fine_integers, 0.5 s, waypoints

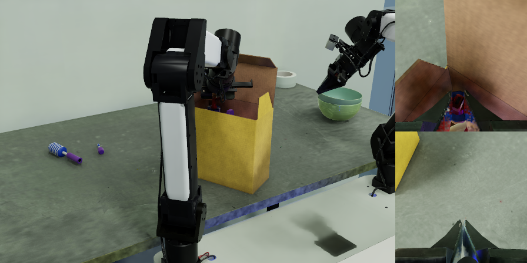R 232 -275 200, 49 42 -77, 65 -76 1, 0. L 326 10 203, 68 -34 -65, -46 -89 -2, 11. Camera -640 667 592, 78 -49 -38, -53 -85 0
23225,-27475,20044,-25789,-9580,-9440,0,32601,1035,20301,26196,-6582,12181,1089

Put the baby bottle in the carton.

23215,-27496,20057,-25827,-9492,-9563,0,32752,1175,18032,26368,-5857,12516,0
